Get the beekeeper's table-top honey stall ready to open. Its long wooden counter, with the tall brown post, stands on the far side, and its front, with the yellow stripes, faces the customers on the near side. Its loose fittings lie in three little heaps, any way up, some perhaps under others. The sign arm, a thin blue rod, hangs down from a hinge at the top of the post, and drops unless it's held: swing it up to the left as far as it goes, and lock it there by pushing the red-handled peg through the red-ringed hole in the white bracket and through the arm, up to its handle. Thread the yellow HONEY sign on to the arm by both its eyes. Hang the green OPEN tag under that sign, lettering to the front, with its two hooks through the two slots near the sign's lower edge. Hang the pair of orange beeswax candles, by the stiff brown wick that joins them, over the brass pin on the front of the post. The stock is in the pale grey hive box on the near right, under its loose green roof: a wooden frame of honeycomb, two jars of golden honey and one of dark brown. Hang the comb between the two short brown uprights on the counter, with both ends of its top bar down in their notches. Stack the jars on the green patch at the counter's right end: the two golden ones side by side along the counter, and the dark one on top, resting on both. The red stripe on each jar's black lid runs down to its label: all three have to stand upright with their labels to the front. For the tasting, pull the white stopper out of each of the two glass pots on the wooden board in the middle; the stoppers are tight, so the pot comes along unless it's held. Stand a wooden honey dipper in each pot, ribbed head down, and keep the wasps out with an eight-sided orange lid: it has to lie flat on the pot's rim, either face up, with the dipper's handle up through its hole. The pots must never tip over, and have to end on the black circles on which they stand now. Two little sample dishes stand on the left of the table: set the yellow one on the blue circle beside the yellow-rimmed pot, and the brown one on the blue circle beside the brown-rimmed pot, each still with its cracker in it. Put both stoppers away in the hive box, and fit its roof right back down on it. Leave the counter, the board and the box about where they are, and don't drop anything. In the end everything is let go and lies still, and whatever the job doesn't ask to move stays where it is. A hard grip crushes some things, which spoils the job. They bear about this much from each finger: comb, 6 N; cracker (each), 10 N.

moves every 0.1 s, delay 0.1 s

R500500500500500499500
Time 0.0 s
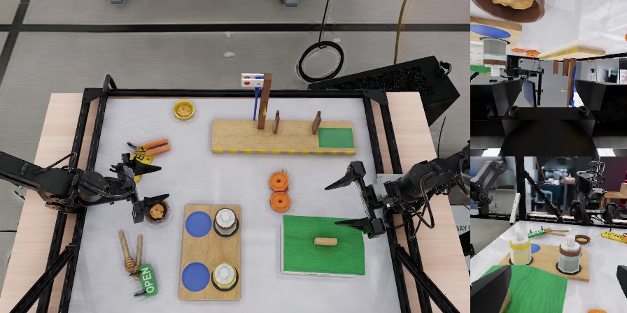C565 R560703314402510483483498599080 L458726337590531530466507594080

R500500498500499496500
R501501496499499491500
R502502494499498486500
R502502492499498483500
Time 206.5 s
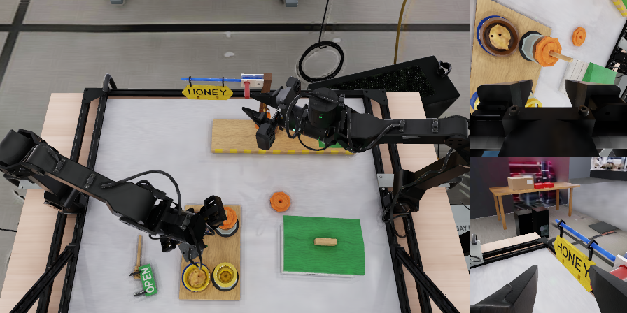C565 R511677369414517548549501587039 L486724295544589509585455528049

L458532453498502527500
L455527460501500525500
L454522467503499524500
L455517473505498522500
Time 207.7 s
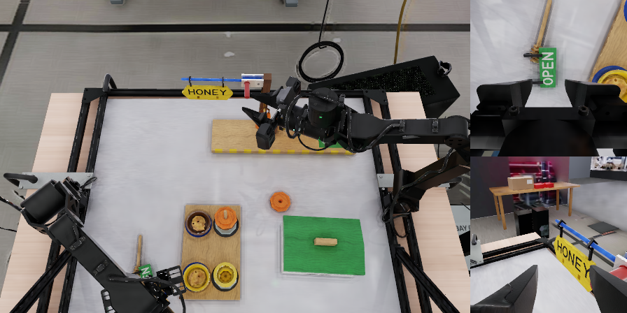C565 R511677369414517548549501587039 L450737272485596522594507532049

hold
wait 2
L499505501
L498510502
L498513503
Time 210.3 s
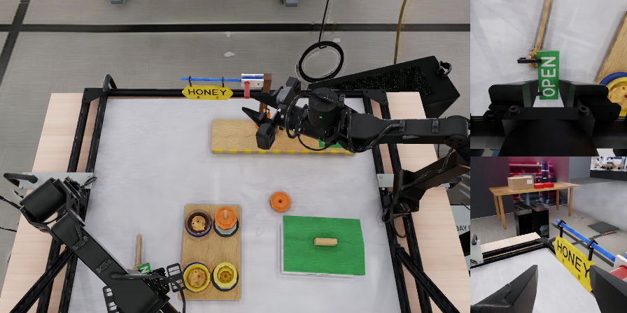C565 R511677369414517548549501587039 L452735274488598519594505533029

L529454501491500489500
L532454501490500489500
L531454502490500489490
L525462501491501491490
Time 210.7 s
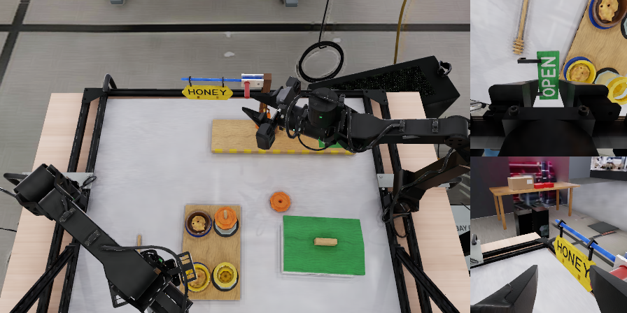C565 R511677369414517548549501587039 L464717275503600506594495532029

L520470501494500493504
L510485499497500496500
L503495500
hold
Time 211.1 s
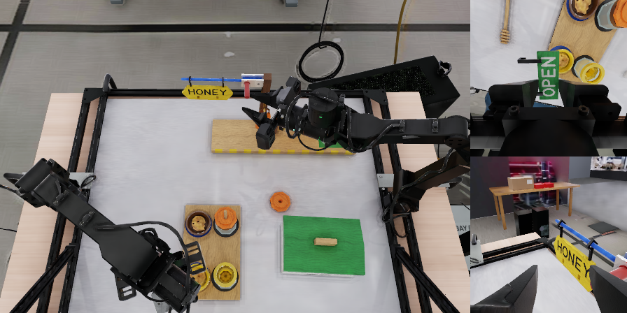C565 R511677369414517548549501587039 L468712275508600501594492533029

hold
hold
R497504500501501500500
R487514500502503500500 L500500500500500500490
R477527498504504501500 L500500500500500500504
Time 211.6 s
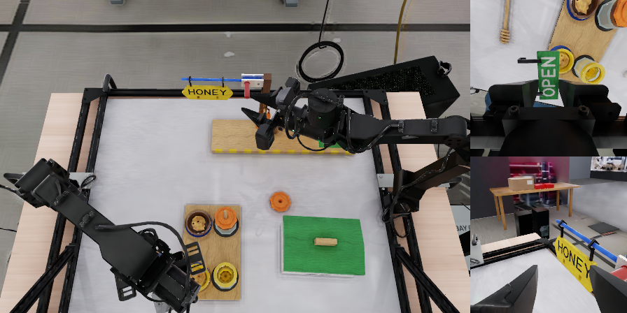C565 R509679369414516549550501587039 L468712275508600501594492533029

R473537495505506501500
R475541492505506501500
R482536492504505501500 L500500500500500500490
R490524494503503501500
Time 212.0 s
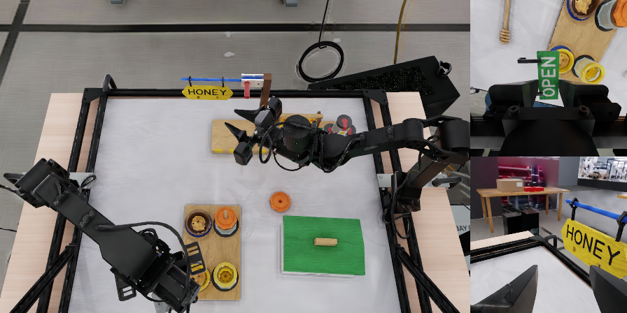C565 R499694367418511556556495583039 L468712275508600501594492533029

R496510497 L500500500500500500504
R499502500
hold
hold
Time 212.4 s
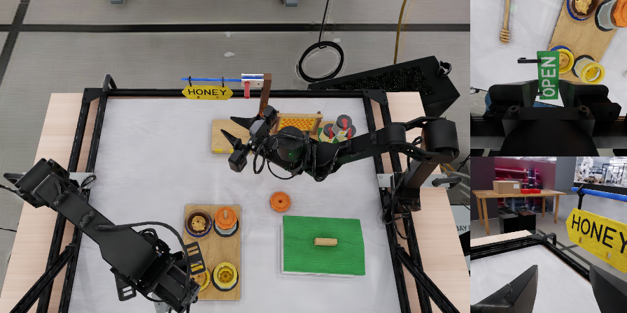C565 R498697366419510557557495582039 L468712275508600501594492533029

hold
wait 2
R500504501500502501500
R500511503501507503500
R503522506501512505500 L500500500500500500490
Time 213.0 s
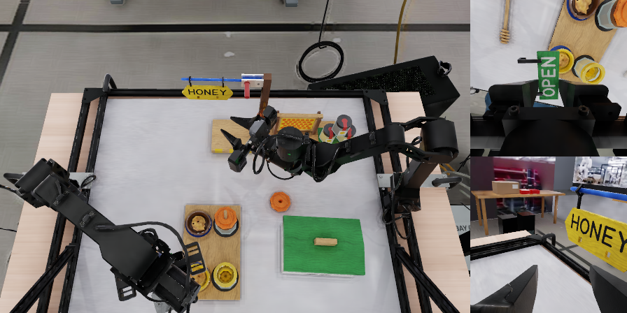C565 R498698366420508560560495580039 L468712275508600501594492533029

R507528506501515506500 L500500500500500500504
R512530505500516507500
R513526503500514507500
R510518502500509505500
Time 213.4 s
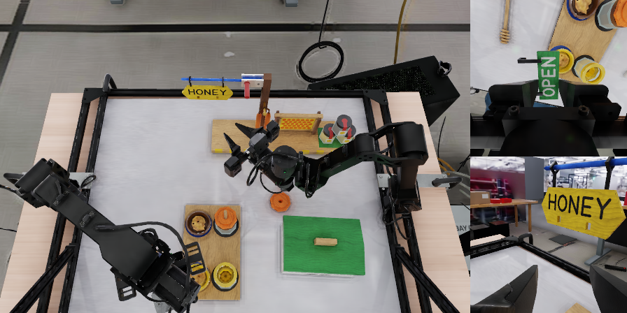C565 R502709368434501575575500566039 L468712275508600501594492533029

R505508501500504502500
R501502501
hold
L500500500500500500490
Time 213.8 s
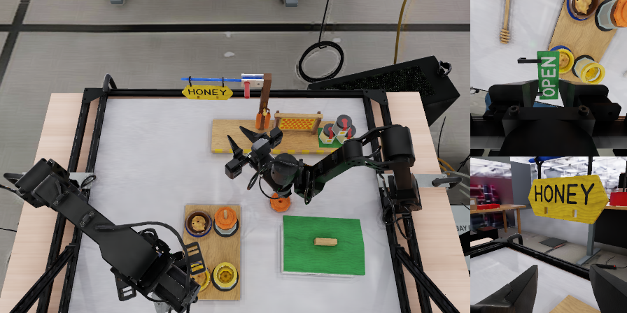C565 R503711369437500577577501563039 L468712275508600501594492533029

L500500500500500500504
L502500501500499499500
L508500506500496496500
L517500513501491492500
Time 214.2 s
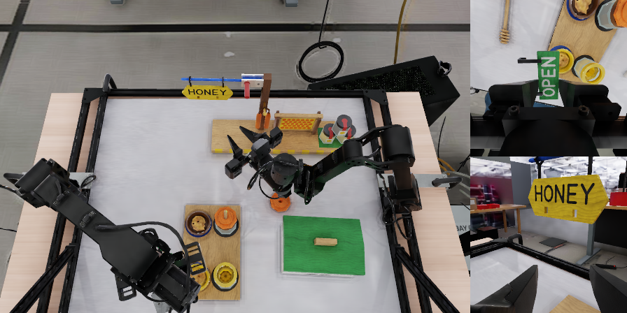C565 R503711369437500577577501563039 L469712275509600501594491534029

L525500521501485488500
L530498528501480484500
L534497536501476481500
L536494543500473479500
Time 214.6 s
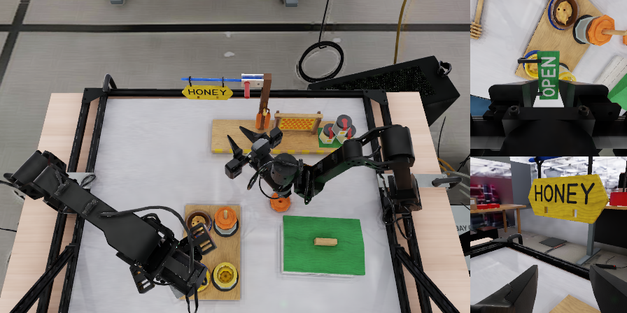C565 R503711369437500577577501563039 L482712288532594510574468559029

L535492550499470477500
L532489556499468474500
L526486561499466473500
L519483565498465472500
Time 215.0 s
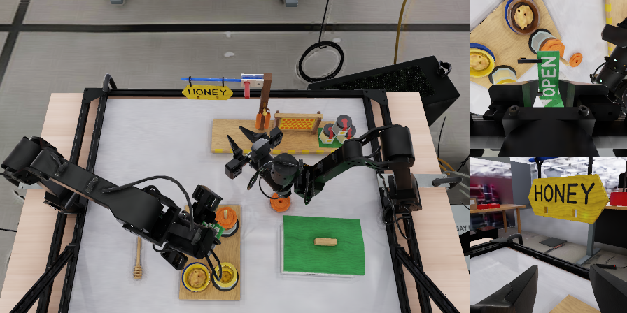C565 R503711369437500577577501563039 L495708311555578530526450582029

L512481566498465470500
L504481566498466470500
L495480565498467470490
L488481560497469471504
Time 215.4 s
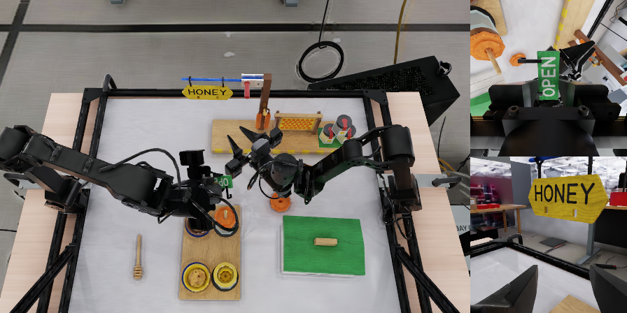C565 R503711369437500577577501563039 L497701335562557554473451583029

L482483555498471473500
L479485548498474475500
L478488540499478478500
L480490531499483482500
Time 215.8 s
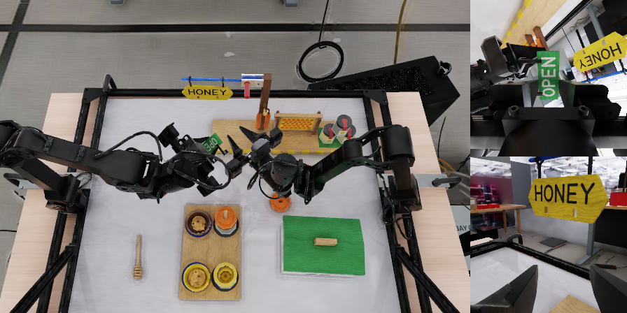C565 R503711369437500577577501563039 L489694355555536576430469565029

L484493523499487487500
L490496513499492492500
L496498505500497497500
hold
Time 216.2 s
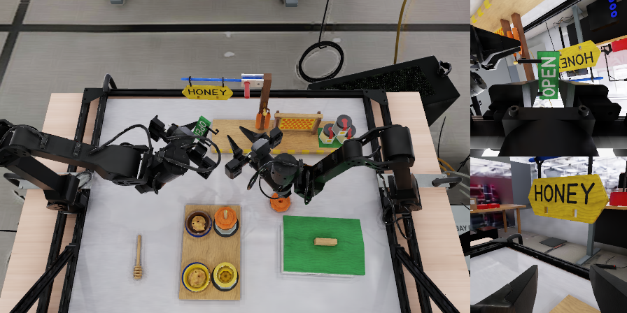C565 R503711369437500577577501563039 L485692361549530582420479556029

hold
hold
hold
L500500501500499498500
L503501502499497495500
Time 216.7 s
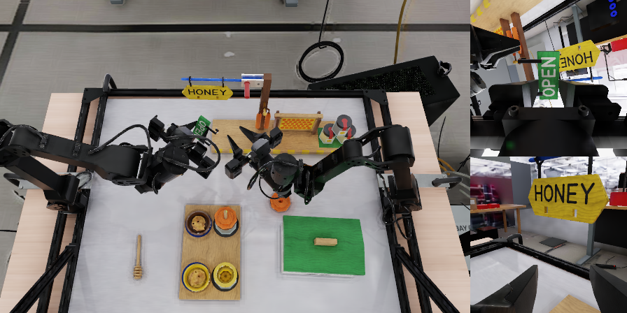C565 R503711369437500577577501563039 L485692361549530582420479556029

L506502505497495490500
L509504508495492485500
L511505511494490480500
L512507513494488476500
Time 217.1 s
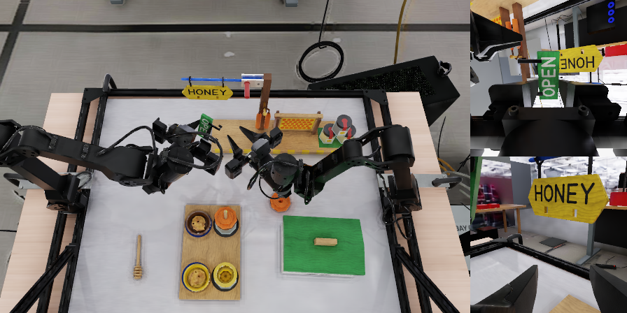C565 R503711369437500577577501563039 L489694365545524586411502546029

L511509515494487473500
L510511516493487470500
L508513518493486467500
L505515519493486465500
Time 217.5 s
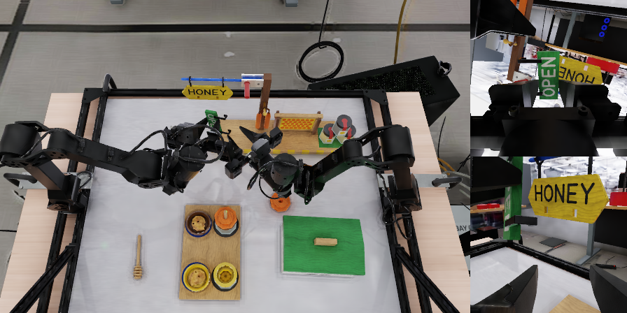C565 R503711369437500577577501563039 L492697371538515591413538530029

L502517519494486464500
L499519519494486464500
L497520518495487464500
L494520517496487465500
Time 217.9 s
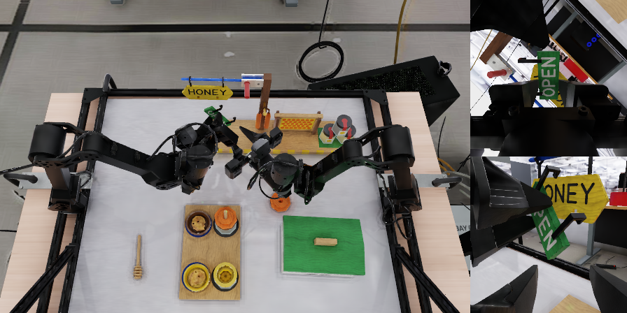C565 R503711369437500577577501563039 L491705379524506597439579510029

L491520515497488467500
L490519513498489469500
L490518512499491472500
L490517510499492476500
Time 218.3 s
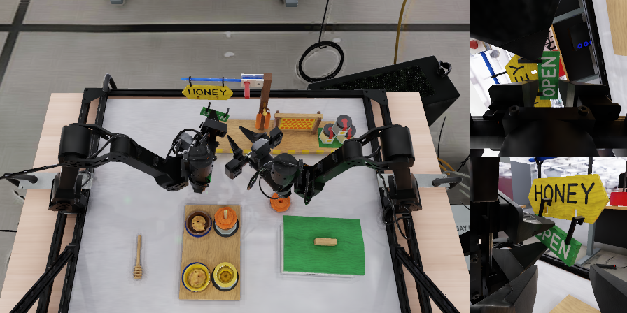C565 R503711369437500577577501563039 L486713385509501600481598501029

L490514508499494480500
L492510506500495485500
L495506504500497491500
L498503502500499497500
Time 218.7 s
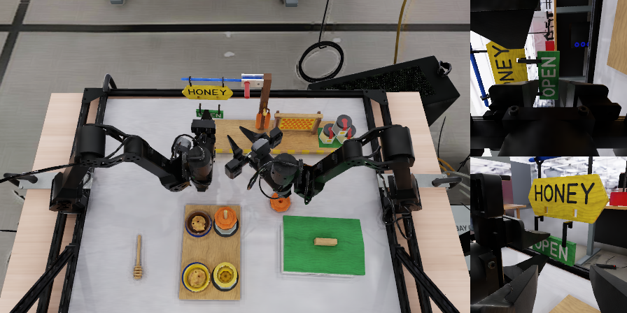C565 R503711369437500577577501563039 L483716387503500600498600500029

hold
hold
hold
L500500500500500500490
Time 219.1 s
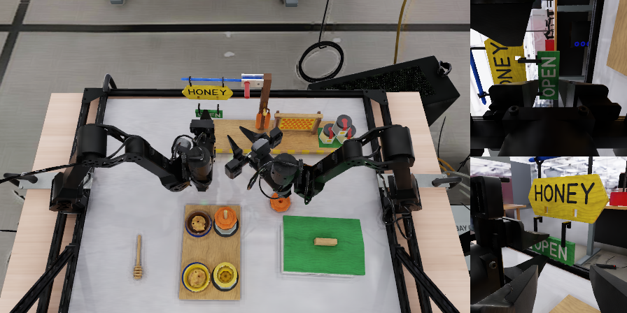C565 R503711369437500577577501563039 L483717387503500600499600500029

L500500500500500500504
L500497502
L499493503500499500500
L499491504
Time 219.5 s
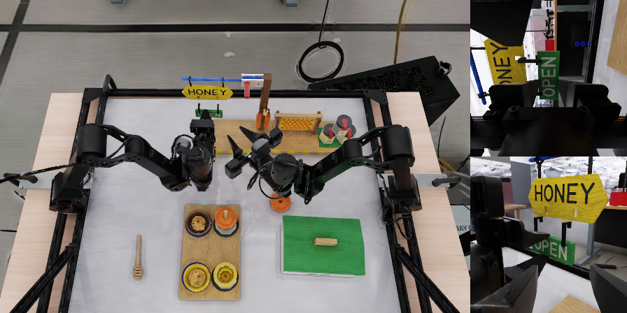C565 R503711369437500577577501563039 L483716387502500600498600500029

L499491504500498499500
L500495504
L500497504
L500499505
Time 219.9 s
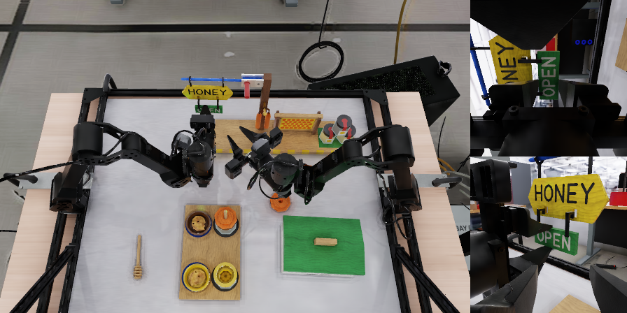C565 R503711369437500577577501563039 L483713389501500600499600500029

L500500504
L500499503
L500499504
L500499504
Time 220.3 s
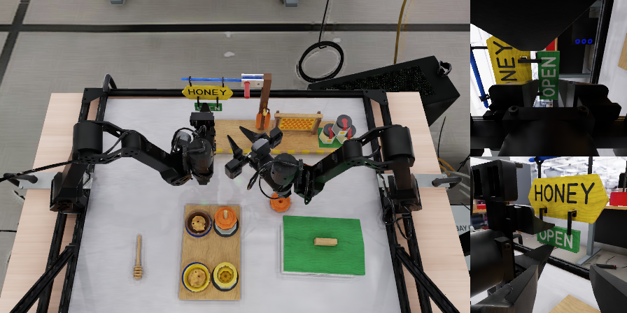C565 R503711369437500577577501563039 L483713391501500600499600500029

L500499504
L500499504
L501499504
L501499503
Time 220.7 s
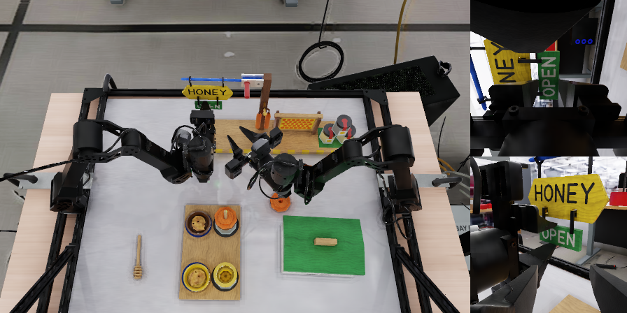C565 R503711369437500577577501563039 L483713392500500600499600500029

L501499503
L500501501
hold
hold
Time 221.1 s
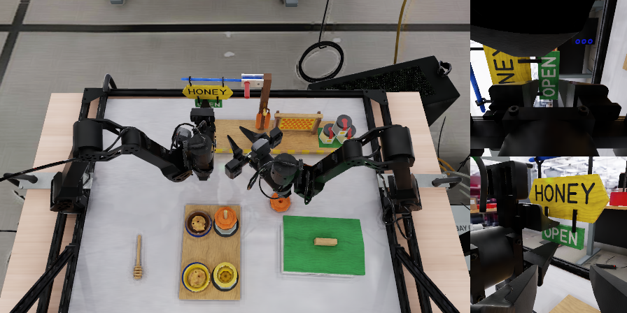C565 R503711369437500577577501563039 L483713393500500600499600500029

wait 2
L500503499
L500505499
L500505499
L500503499
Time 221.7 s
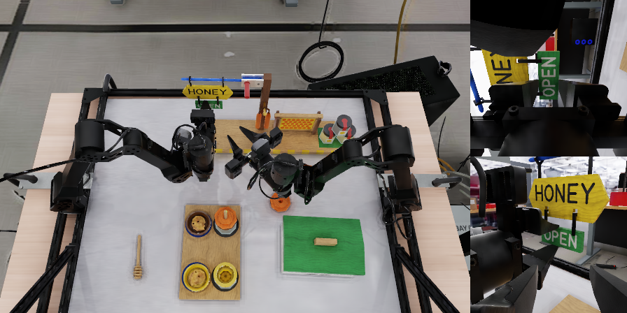C565 R503711369437500577577501563039 L483715393501500600499600500029

hold
hold
L501500500500500501514
L500500500500500501513
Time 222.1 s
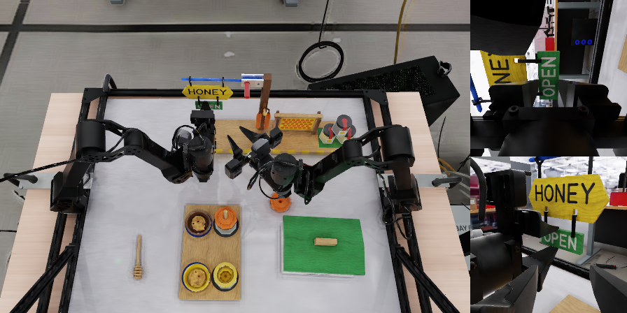C565 R503711369437500577577501563039 L483715393501500600499600500032

L500500500500500500509
hold
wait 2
L500500494
L500500489
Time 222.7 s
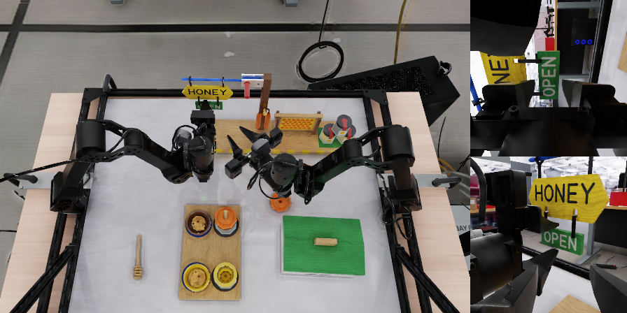C565 R503711369437500577577501563039 L483715391501500600499600500041

L500501486
L500500487
L492488492
L485475498
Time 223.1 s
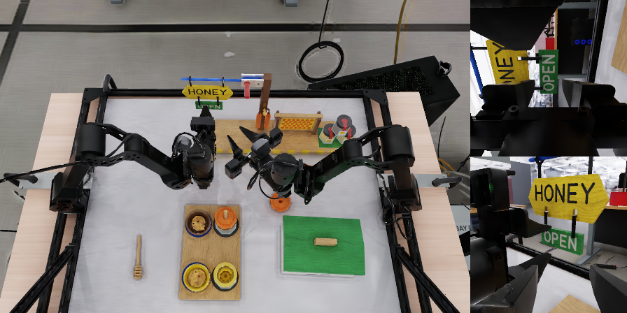C565 R503711369437500577577501563039 L482714387501500600499600500041

L478467501
L475465503
L473464504
L473463504
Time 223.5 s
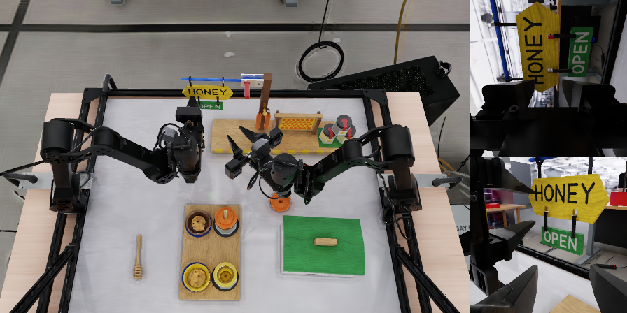C565 R503711369437500577577501563039 L472697388500500600499600500041

L474464504
L474464504
L484478502500501500483
L495491500500501500483
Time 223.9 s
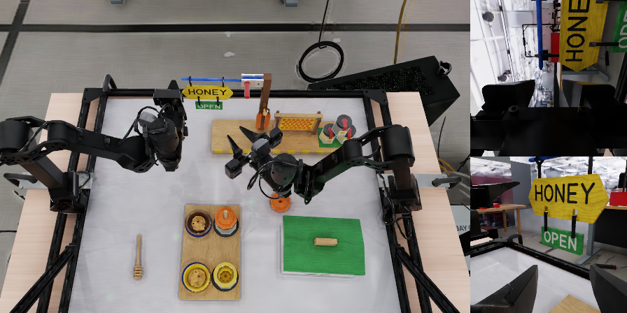C565 R503711369437500577577501563039 L464686389501500600499600500031

L500499500500500500490
hold
hold
hold
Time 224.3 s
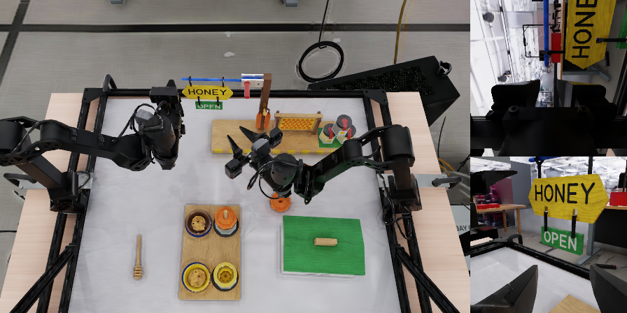C565 R503711369437500577577501563039 L464685389501500600499600500025

L500485500
L500470500
L499477499
L499492500
hold
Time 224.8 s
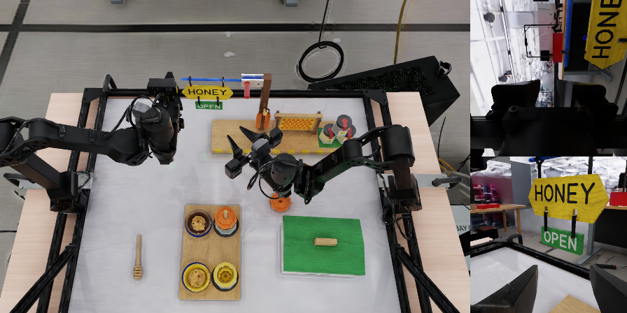C565 R503711369437500577577501563039 L464678389501500600499600500025

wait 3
L501501499500501501500
L506502497500504502500
L512505495499508504500
L519508492498512506500
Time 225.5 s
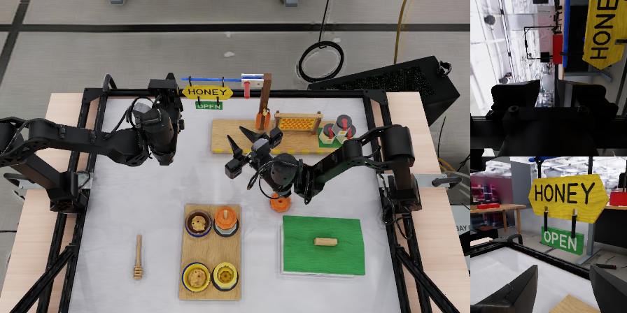C565 R503711369437500577577501563039 L466679388506500600496600500025

L524512487497516508500
L528516482496520510500
L530521477495523511500
L530528471493525512500
